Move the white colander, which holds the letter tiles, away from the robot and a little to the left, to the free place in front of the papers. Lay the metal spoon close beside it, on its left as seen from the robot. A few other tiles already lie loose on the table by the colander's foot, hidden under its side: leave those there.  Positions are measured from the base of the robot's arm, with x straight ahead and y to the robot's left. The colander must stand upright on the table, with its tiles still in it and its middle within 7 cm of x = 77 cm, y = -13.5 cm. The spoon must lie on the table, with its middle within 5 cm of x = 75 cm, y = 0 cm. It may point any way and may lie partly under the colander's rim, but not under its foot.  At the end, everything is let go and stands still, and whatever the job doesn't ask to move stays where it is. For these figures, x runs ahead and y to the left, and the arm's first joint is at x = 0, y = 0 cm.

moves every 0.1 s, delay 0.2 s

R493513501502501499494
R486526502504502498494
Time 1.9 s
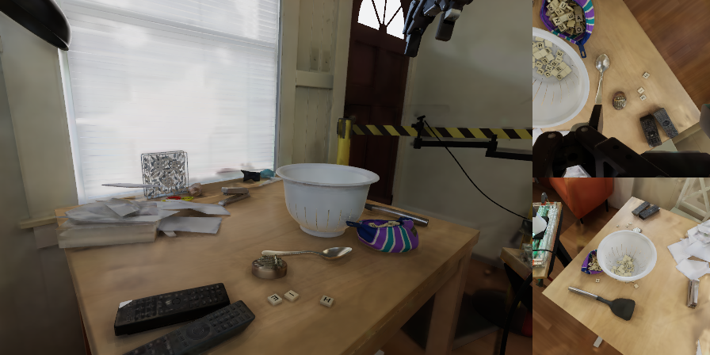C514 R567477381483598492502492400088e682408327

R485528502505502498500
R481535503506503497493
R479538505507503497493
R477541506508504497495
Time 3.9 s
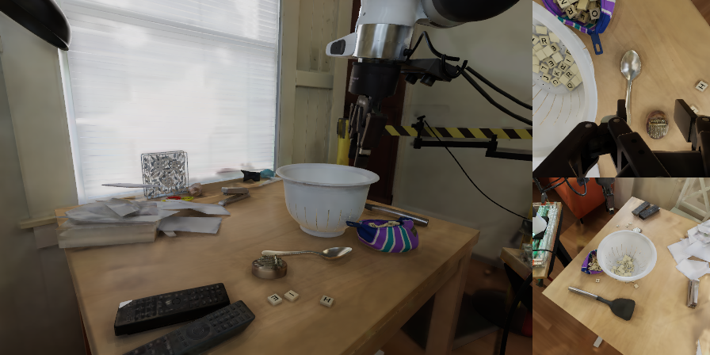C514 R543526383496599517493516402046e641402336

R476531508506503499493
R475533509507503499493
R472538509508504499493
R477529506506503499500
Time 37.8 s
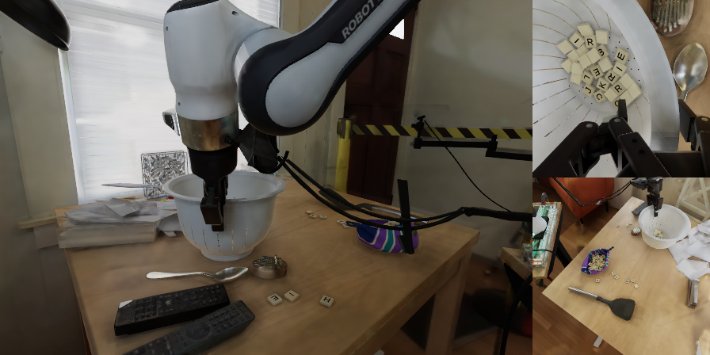C514 R478553377500592540500540408052e584437338

R508445476500500498518
R510447475500500498508
R511458479499500497511
R511469482499500497500
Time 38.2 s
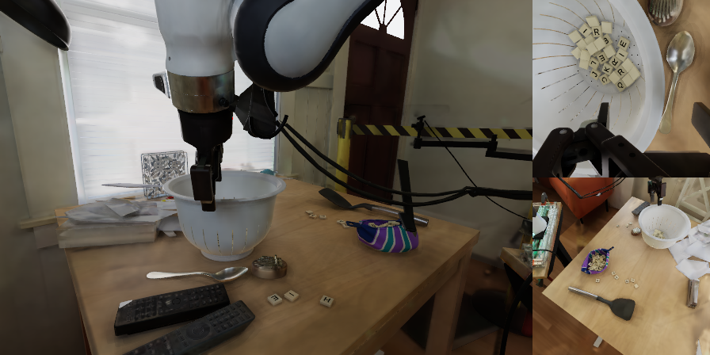C514 R476538372498591541500541409081e588431336

R511484489499500497500
R510495494499500497500
R510501496499501497500
R510503497499501497500
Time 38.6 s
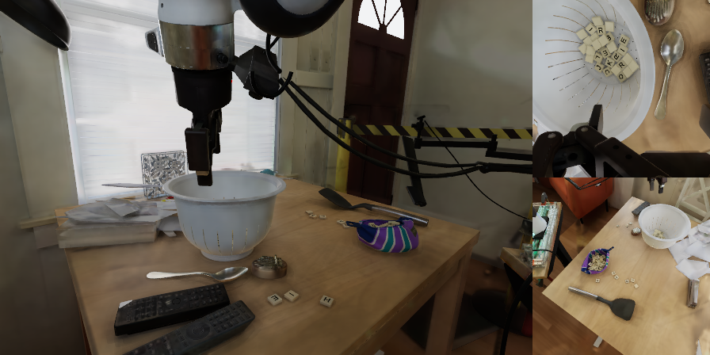C514 R477528367497591541500541409088e591427334

R509503497499501497500
R508503497499500497500
R507502497
R505500498
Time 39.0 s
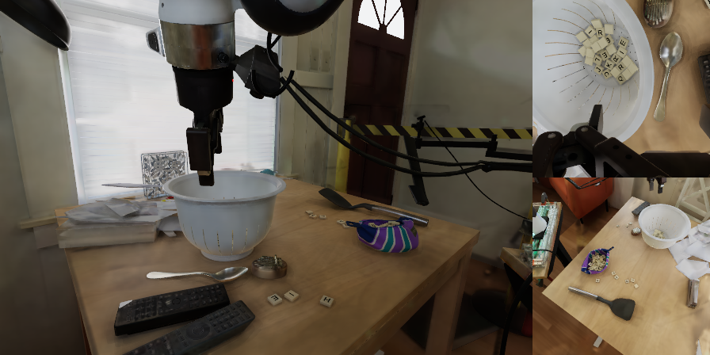C514 R478528367498591541500541409088e591427334

R503499500
R502498501
R501498501
hold
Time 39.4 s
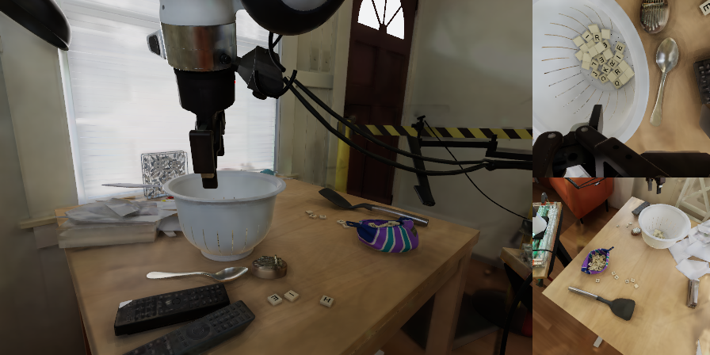C514 R479529366500592540501540408088e592426333

hold
hold
hold
hold
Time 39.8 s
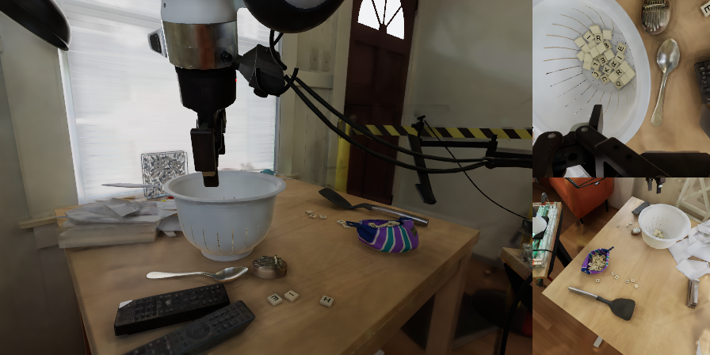C514 R479528366500592540501540408088e592426333

hold
hold
hold
hold
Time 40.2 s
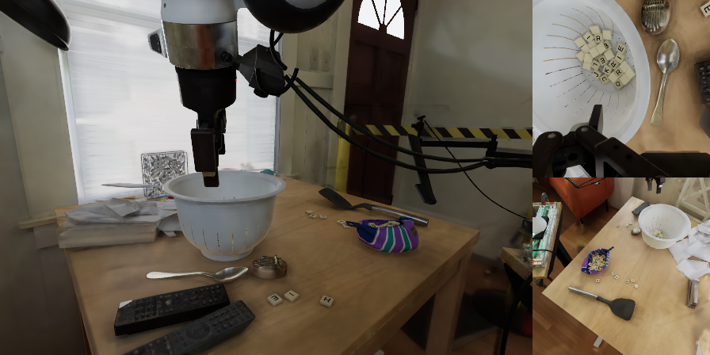C514 R479528366500592540501540408088e592426333

hold
hold
hold
hold
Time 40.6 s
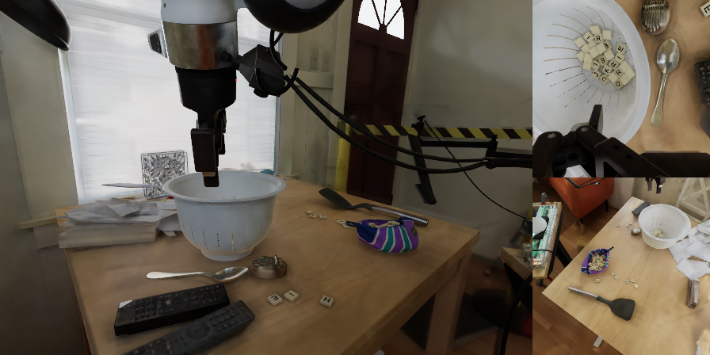C514 R479528366500592540501540408088e592426333

hold
hold
hold
hold
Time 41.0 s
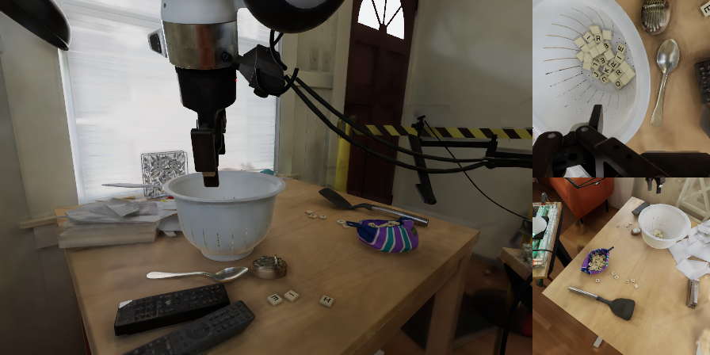C514 R479528366500592540501540408088e592426333

done
